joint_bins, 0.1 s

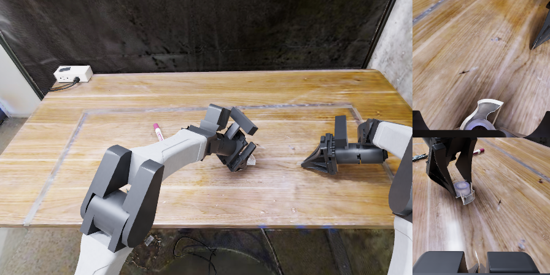R joints -20 139 106 -56 -65 -89, 476 -281 18, 32 85 -42, 94 -35 -1, 1. L joints -28 139 109 -15 24 22, 500 -77 15, 36 -66 -66, -87 -49 1, 51. Camera 25 4 635, 68 2 -73, 0 -100 -3

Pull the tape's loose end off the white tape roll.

128 128 128 128 128 128 0 128 128 128 128 128 128 29
